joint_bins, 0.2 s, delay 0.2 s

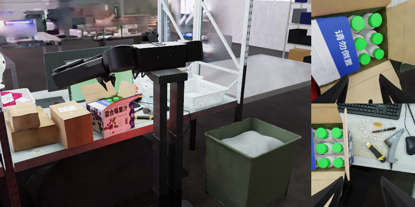R joints -74 30 84 -112 -72 -65 76, 562 -88 337, 32 11 -94, 28 -96 -2, 63. L joints 64 -38 -70 111 107 72 -54, 537 121 299, 13 -34 -93, 9 -93 35, 50. Torso joints 17. Base. Camera -1264 712 876, 84 -42 -34, -45 -89 0

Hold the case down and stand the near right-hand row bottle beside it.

127 117 133 128 129 113 129 165 124 118 125 131 124 108 128 127 128 128 128 128
